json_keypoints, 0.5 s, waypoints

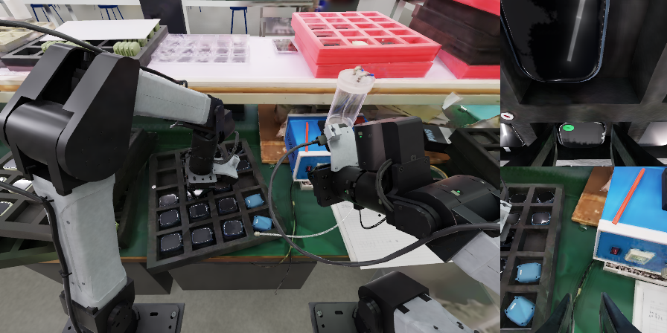R 240 -147 172, 74 24 -62, 31 -95 0, 23. L 302 137 39, -7 25 -96, -96 -27 0, 44. Camera -62 2 516, 69 -2 -72, -1 -100 1
{"right": {"points": [150.9, -176.5, 247.1, 233.3, -126.9, 172.1, 246.7, -167.8, 172.2]}, "left": {"points": [310.3, 106.5, 155.2, 271.2, 128.3, 39.3, 333.2, 145.7, 39.5]}}

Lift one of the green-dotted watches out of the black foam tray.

{"right": {"points": [150.8, -176.5, 247.0, 233.1, -126.4, 172.1, 246.9, -168.3, 172.2]}, "left": {"points": [311.1, 105.8, 150.1, 270.2, 128.8, 35.0, 333.1, 146.1, 34.6]}}
